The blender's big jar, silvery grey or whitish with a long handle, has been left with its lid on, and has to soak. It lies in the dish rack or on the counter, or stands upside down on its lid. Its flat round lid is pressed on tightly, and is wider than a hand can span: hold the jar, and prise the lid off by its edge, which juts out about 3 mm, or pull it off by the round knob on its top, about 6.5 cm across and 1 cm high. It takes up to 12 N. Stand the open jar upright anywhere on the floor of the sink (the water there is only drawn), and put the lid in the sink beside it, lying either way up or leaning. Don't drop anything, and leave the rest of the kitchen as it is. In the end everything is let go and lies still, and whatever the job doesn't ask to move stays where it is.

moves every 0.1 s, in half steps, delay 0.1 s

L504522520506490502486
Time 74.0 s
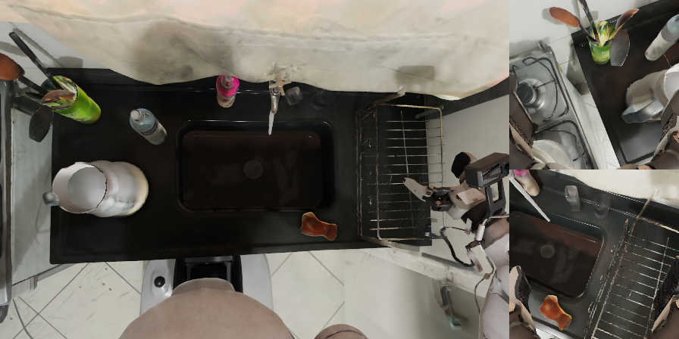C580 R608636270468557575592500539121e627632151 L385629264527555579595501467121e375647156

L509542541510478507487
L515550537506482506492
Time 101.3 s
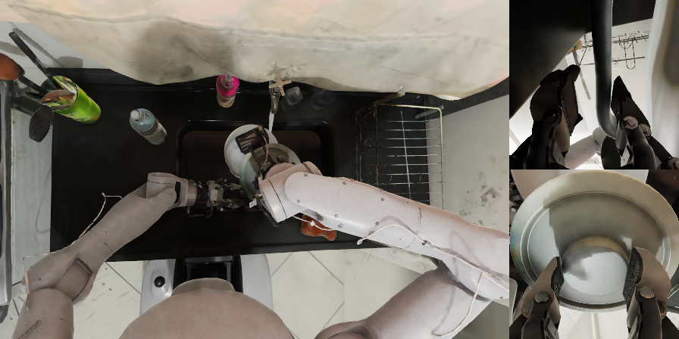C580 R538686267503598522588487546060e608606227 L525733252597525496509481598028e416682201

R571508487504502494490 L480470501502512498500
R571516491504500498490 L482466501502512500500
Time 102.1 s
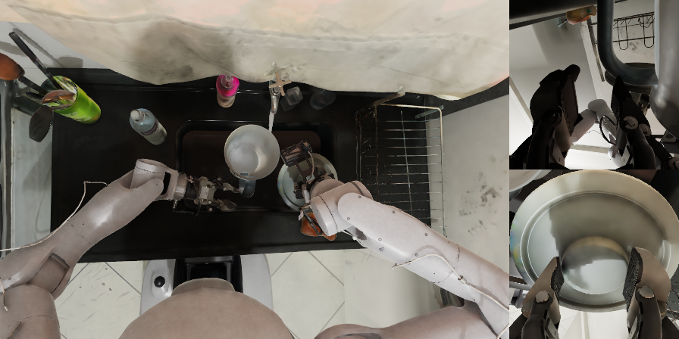C580 R564695263503596526588485545060e626614204 L519716249595525482523481595028e406675206

R538566497497502514490 L493420491e459468507
R528570504495504510490 L481426489500496498500e448460502
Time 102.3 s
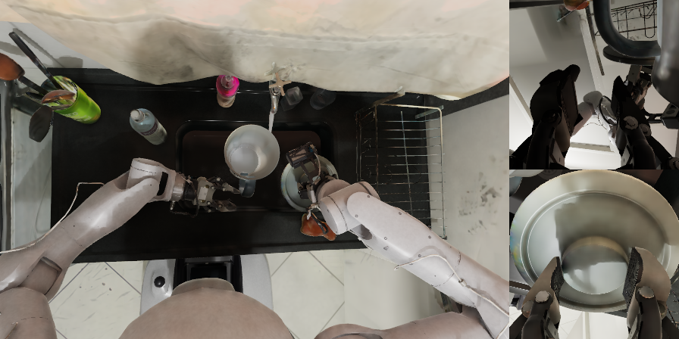C580 R568701263498597526589490545060e628618199 L518708249595525482523481595028e403672206

R515574509493504510490 L469432488502494500500
R509574513491500507490 L467436487502492498500
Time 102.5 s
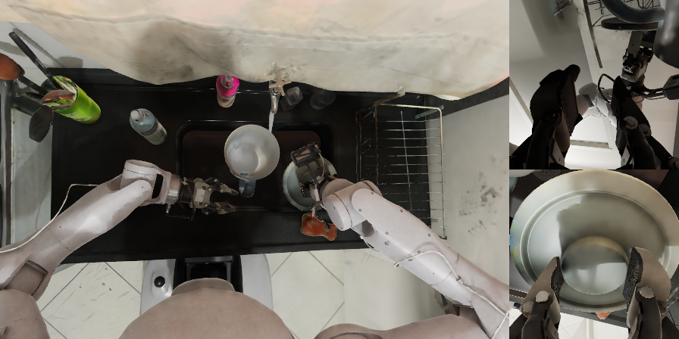C580 R570707264494597525590494544060e629620198 L516702247595525484521481596028e397669205

R507574515492500503490 L461440489502488498500
R504572520492500501490 L451446488500486498500e438450465
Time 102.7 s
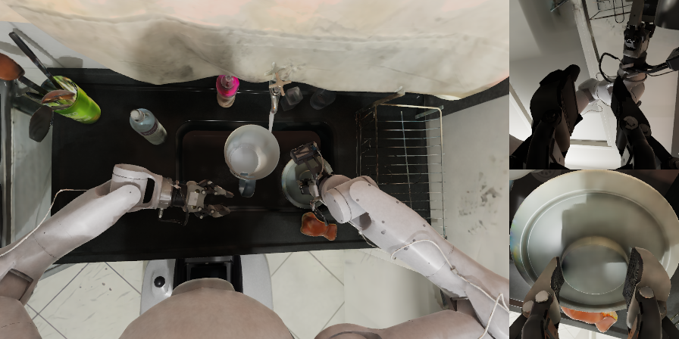C580 R570714266491597523590498544060e628620201 L512696246596525488518480596028e392665202

R501572520492500499490 L447450488500484498500e439444463
R502572522492500497490 L451460486500486500500
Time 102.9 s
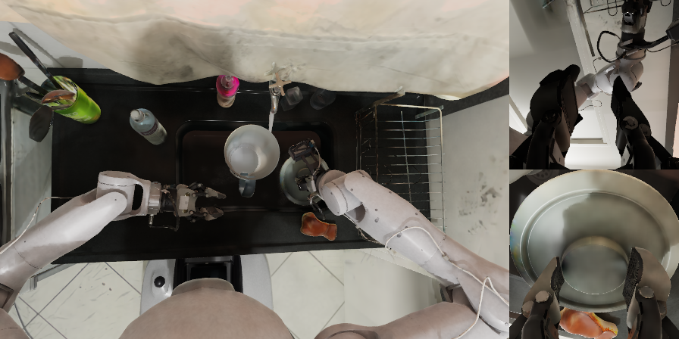C580 R571721268490597520590500544060e626621207 L507690245597524494512480597028e386660199

R500574522492500497490 L455466487500486500500
R502572522494500498490 L457470491500484500500
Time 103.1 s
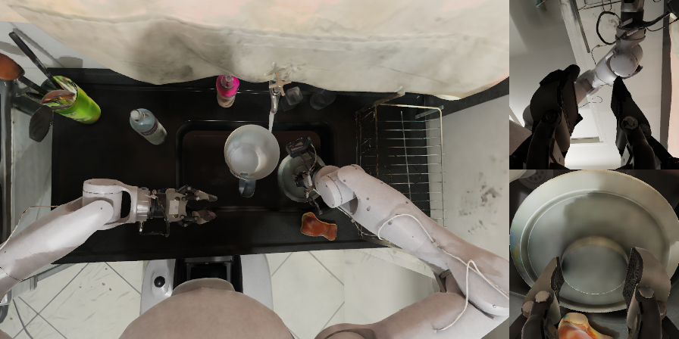C580 R571728270491598518590500544060e623622212 L502687244597525499507480598028e381655195

R503572516494500498490 L474482494500490500500
R503576512496500496490 L492492495
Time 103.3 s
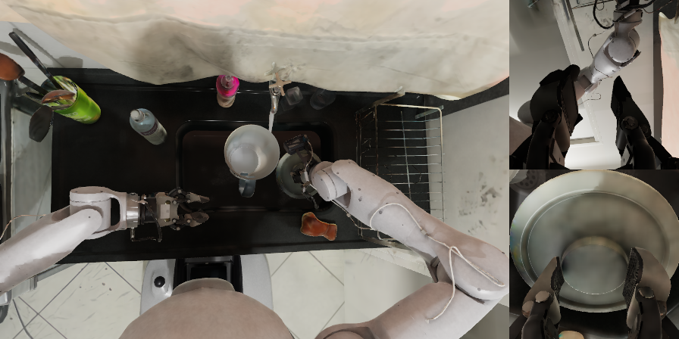C580 R571735273491598516590501543060e619624217 L498685243597525504502480598028e377651191

R503576508496498496490 L502494500
R502570500 L502494502
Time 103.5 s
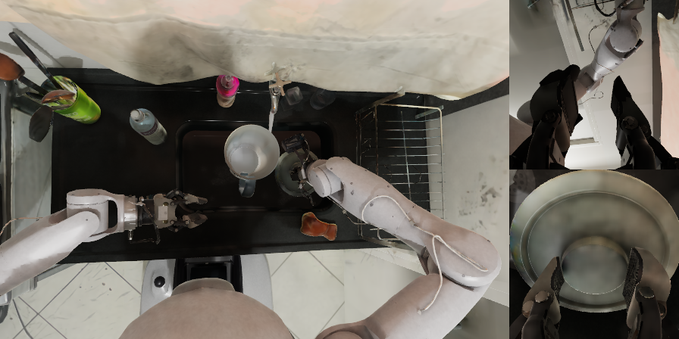C580 R571742274493599515590500543060e616627221 L497684243597525504501480598028e376650190

R502558496 L502494502
R503548492 L502494502
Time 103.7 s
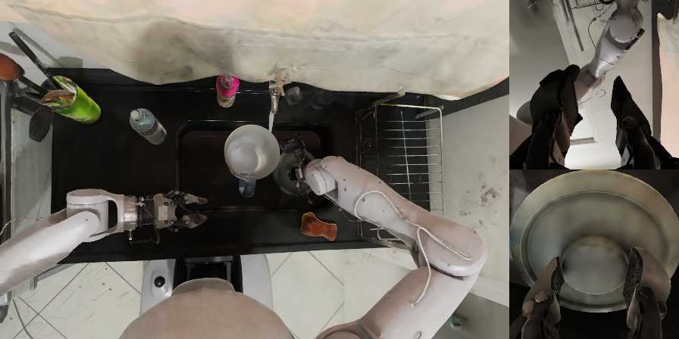C580 R572749274493599515590500544060e614630224 L497684243597525504501480598028e376650190

R502540494 L502496502
R500532496
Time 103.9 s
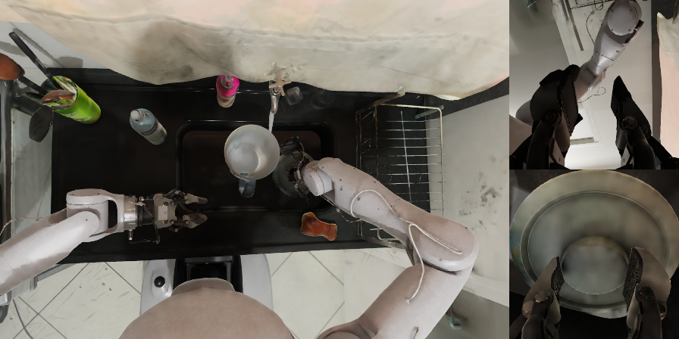C580 R572753274493599514590500544060e613632225 L497684243597525504501480598028e376650190

R500526496500500498490
R500514498
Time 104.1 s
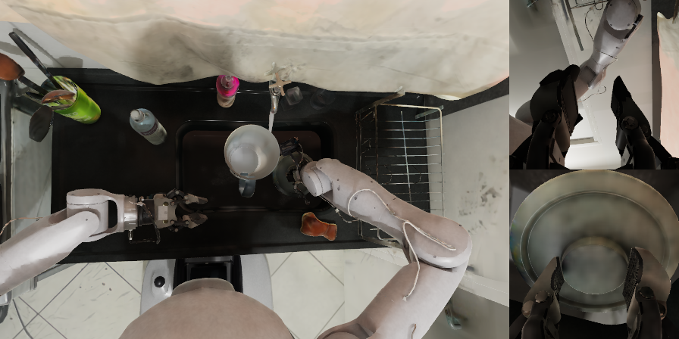C580 R572756273494599514590499544060e612634226 L497684243597525504501480598028e376650190

R500512498
R500512500
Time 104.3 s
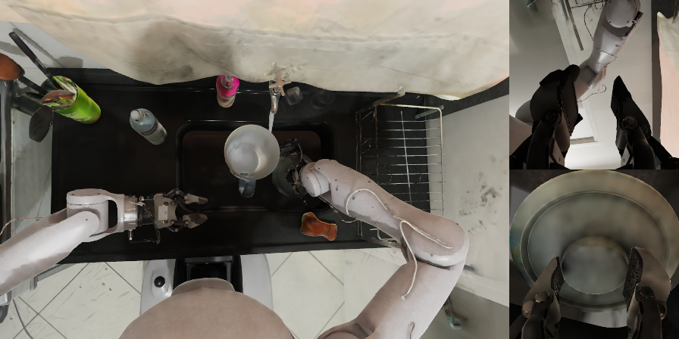C580 R572757273494599514590499544060e611635226 L498684243597525504501480598028e377650190

R500514500
R500512502
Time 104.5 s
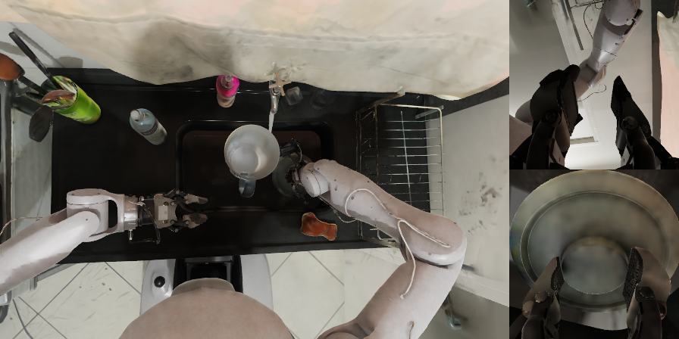C580 R572758273494599514590499544060e611635226 L498684243597525504501480598028e377650190

R500510500
R498510500
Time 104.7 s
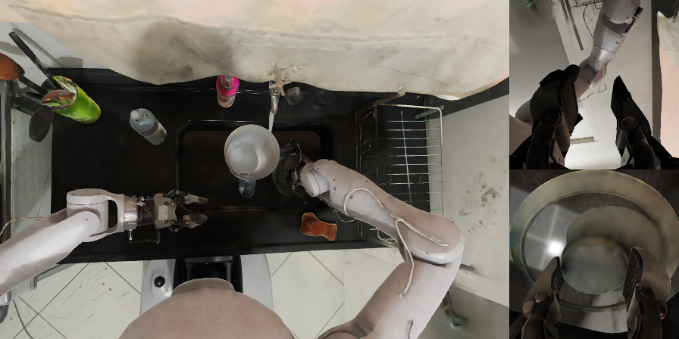C580 R572759273494599514590499544060e611636227 L498684243597525504501480598028e377650190

R498512500
R498508500
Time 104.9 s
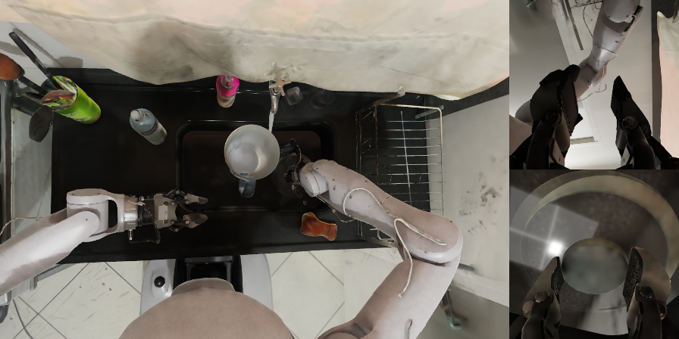C580 R572760273494599515590499544060e610637227 L498684243597525504501480598028e377650190

R500504500
hold
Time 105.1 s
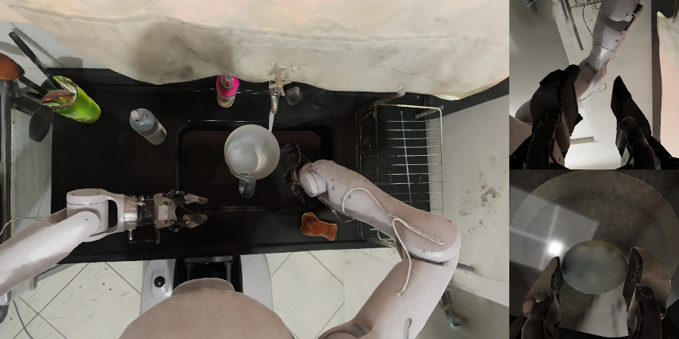C580 R572761273494599514590499544060e610637227 L498684243597525504501480598028e377650190

hold
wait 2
R500502500500500500520
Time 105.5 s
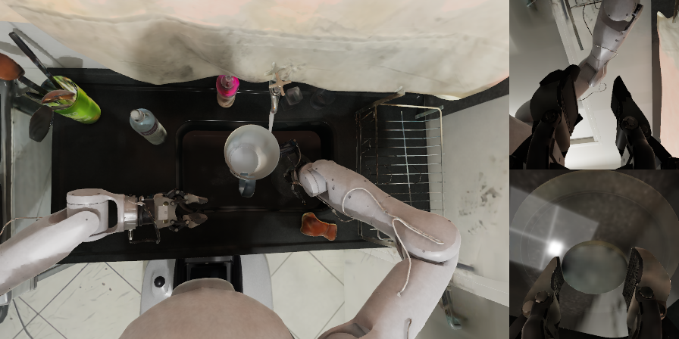C580 R572761273494599514590499544060e610637227 L498684243597525504501480598028e377650190

R500504500500500500520
R500502500500500500518
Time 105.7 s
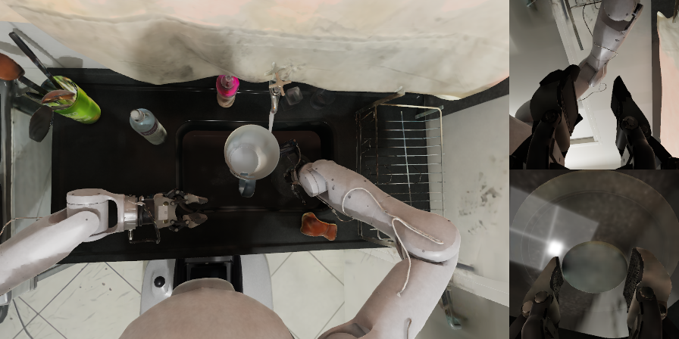C580 R572761273494599515590499544068e610637227 L498684243597525504501480598028e377650190

R500498500
R500478500
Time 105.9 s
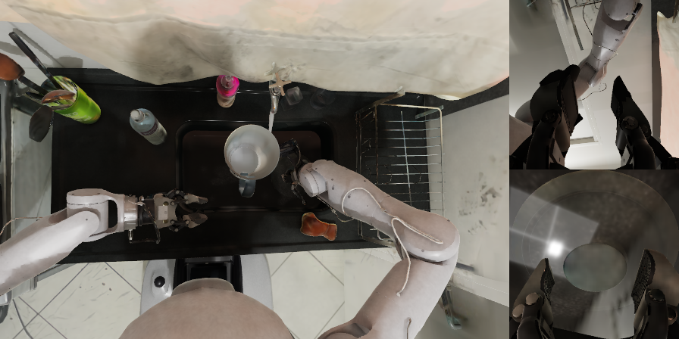C580 R572761273494599515590499544079e610637227 L498684243597525504501480598028e377650190

R500458500
R506426494
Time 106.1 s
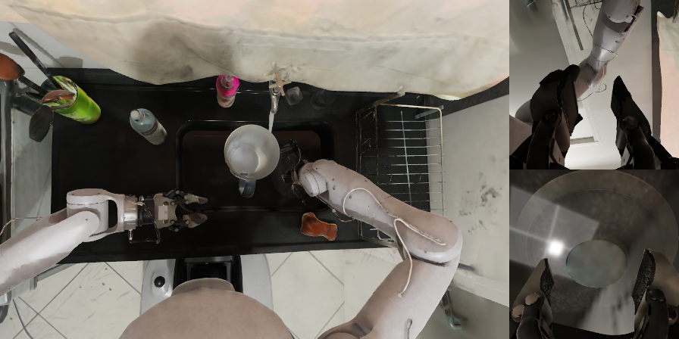C580 R572759273494599514590499544080e611636226 L498684243597525504501480598028e377650190

R513402485
R515392483
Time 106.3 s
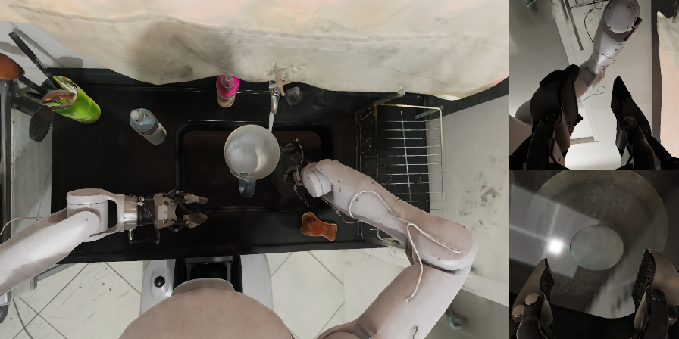C580 R572751272494599514590499544080e614631223 L498684243597525504501480598028e377650190

R513390485
R513392485
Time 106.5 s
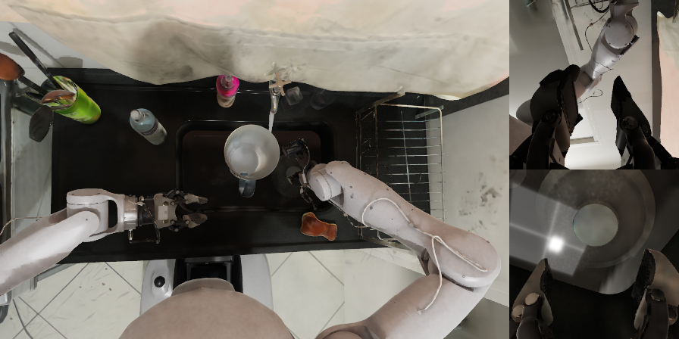C580 R574740270495599513590499544080e619626218 L498684243597525504501480598028e377650190

R513390487
R513390485
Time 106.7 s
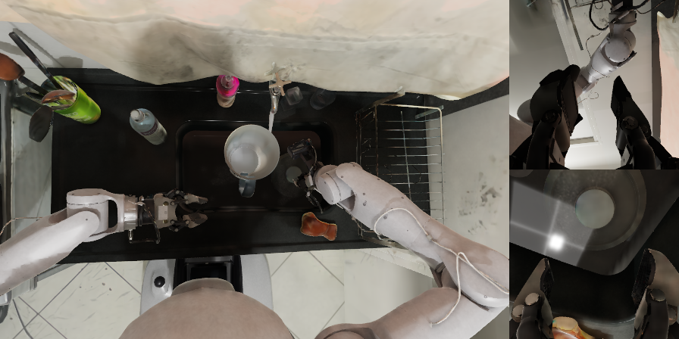C580 R575730268495599513590499544080e623622212 L498684243597525504501480598028e377650190

R513390487
R513392487
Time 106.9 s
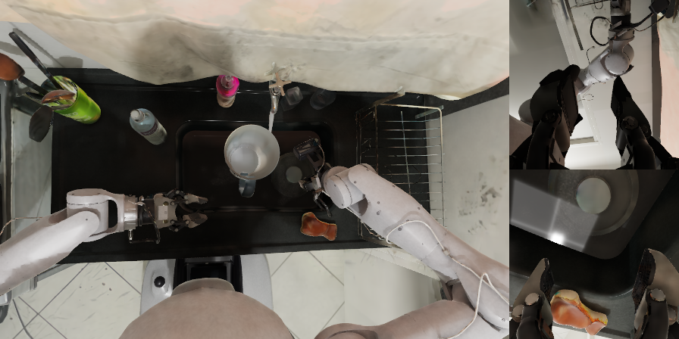C580 R577719266495599513590499544080e626620205 L498684243597525504501480598028e377650190

R511390487
R504432496
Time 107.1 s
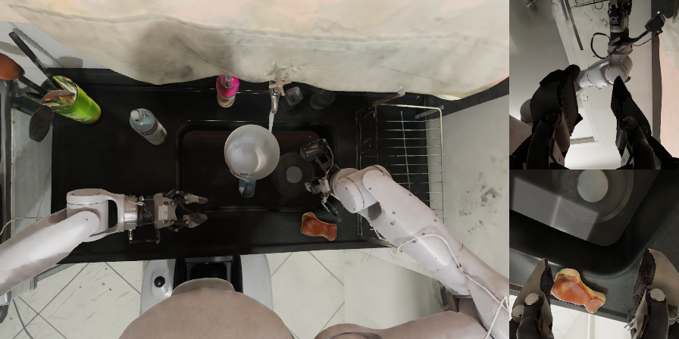C580 R578709264495599513590499544080e629619199 L498684243597525504501480598028e377650190

R500474504
hold
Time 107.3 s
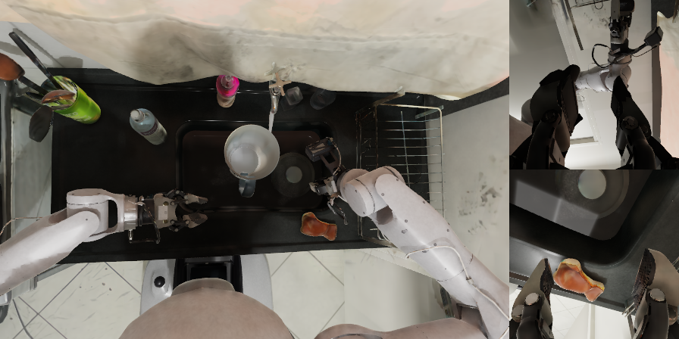C580 R579703264494599514590499544080e630620195 L498684243597525504501480598028e377650190

hold
hold
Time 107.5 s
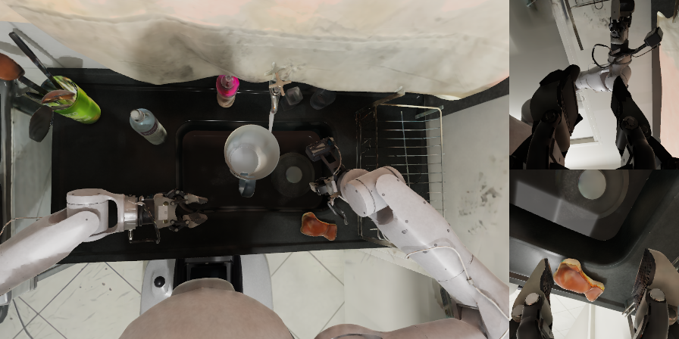C580 R579703264494599515590499544080e630620195 L498684243597525504501480598028e377650190

hold
hold
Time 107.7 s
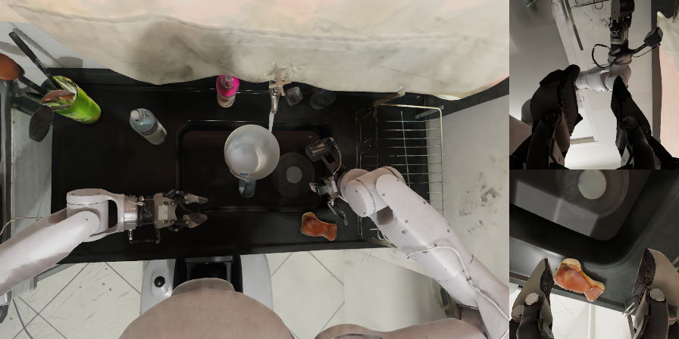C580 R578703264494599515590499544080e630620195 L498684243597525504501480598028e377650190

hold
hold
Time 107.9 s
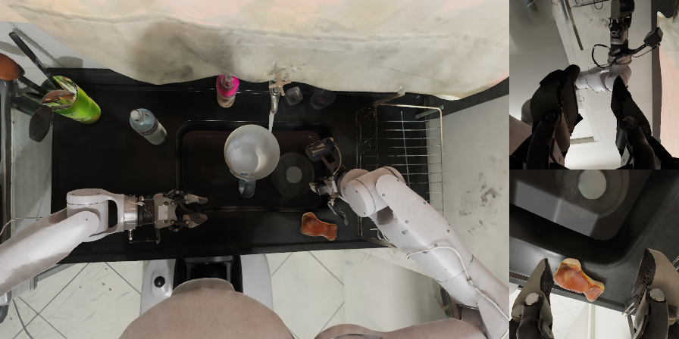C580 R578703264494599515590499544080e630620195 L498684243597525504501480598028e377650190

hold
hold
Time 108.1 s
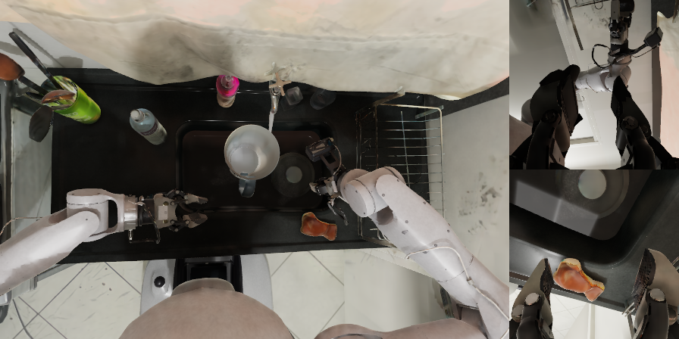C580 R578703264494599515590499544080e630620195 L498684243597525504501480598028e377650190

hold
hold
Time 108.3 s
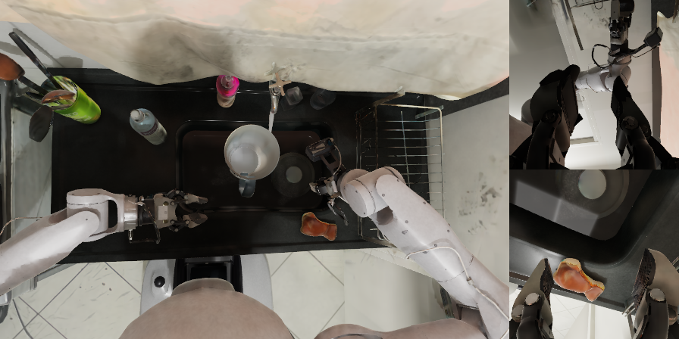C580 R578703264494599515590499544080e630620195 L498684243597525504501480598028e377650190

hold
hold
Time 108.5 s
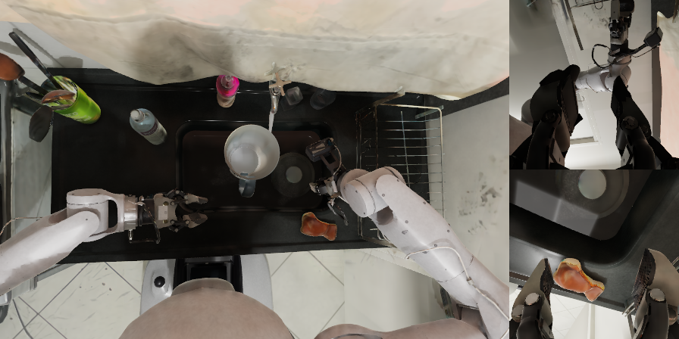C580 R578703264494599515590499544080e630620195 L498684243597525504501480598028e377650190

done
